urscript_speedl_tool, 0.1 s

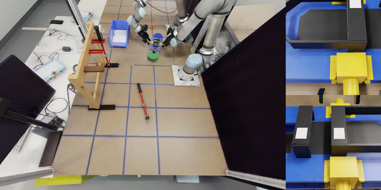R 102 865 1155, 69 71 -16, -22 -1 -98, 61. L 264 865 1119, -56 82 13, 23 0 97, 56. Camera 914, 3 88 47, 100 -3 0

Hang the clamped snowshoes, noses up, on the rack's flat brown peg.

speedl(in_tool([-0.001, 0.002, -0.057, 0.00, 0.00, 0.00]), a=5) # right
rq_move(1) # right
speedl(in_tool([-0.001, -0.001, -0.052, 0.00, 0.00, 0.00]), a=5) # left
rq_move(0) # left
